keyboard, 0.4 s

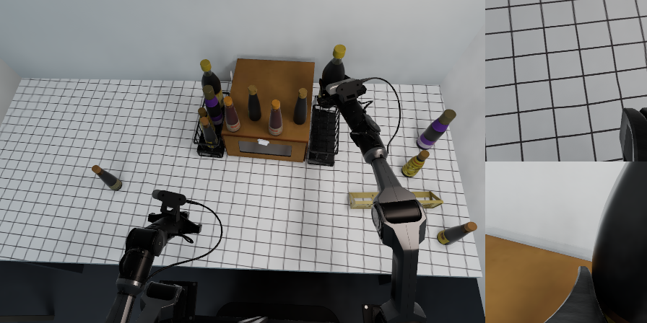R 205 787 650, -27 11 95, 96 1 28, 62. L -245 850 248, 13 85 51, 97 0 -25, 0. Camera 1029, -9 90 43, 100 10 0

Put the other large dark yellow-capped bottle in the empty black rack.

R> x41
